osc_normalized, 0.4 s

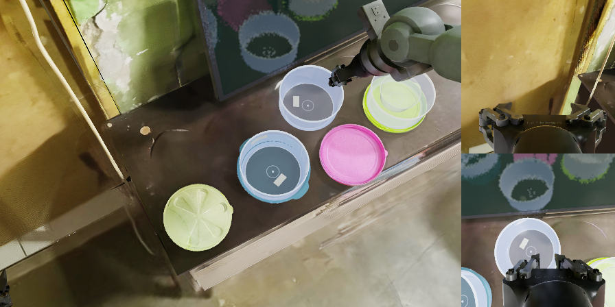R 524 -426 107, 34 7 -94, 1 -100 -7, 26. L 419 346 228, 78 -21 -58, -26 -97 0, 102. Camera 108 32 1093, 34 -17 -92, -44 -90 0

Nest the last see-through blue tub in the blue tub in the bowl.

[0.039, -0.054, -0.013, 0.002, 0.000, 0.000, 0.48, 0.000, 0.000, 0.000, 0.000, 0.000, 0.000, -1.00]
